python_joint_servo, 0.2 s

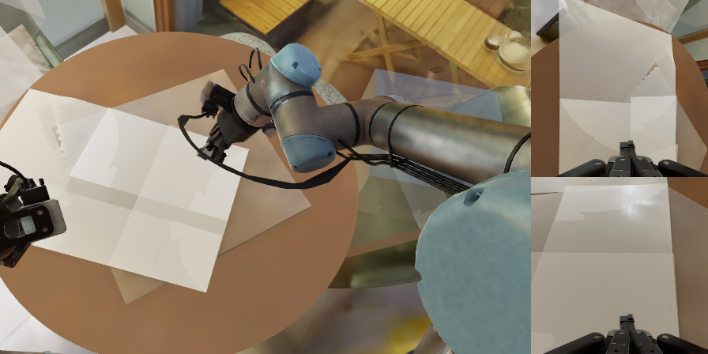R joints 86 -65 110 -141 -63 121, 593 -92 47, 11 44 -89, 85 -51 -14, 0. L joints 66 -93 135 -167 -96 100, 500 195 168, 47 -33 -82, 67 -47 57, 0. Camera 217 52 751, 36 -31 -88, -36 -91 18
right.servo_j([1.506, -1.134, 1.924, -2.463, -1.105, 2.110])
right.gripper.move(0.000)
left.servo_j([1.151, -1.616, 2.362, -2.922, -1.668, 1.737])
left.gripper.move(0.000)

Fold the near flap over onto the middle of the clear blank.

right.servo_j([1.506, -1.133, 1.924, -2.460, -1.108, 2.109])
left.servo_j([1.141, -1.542, 2.336, -2.973, -1.663, 1.729])
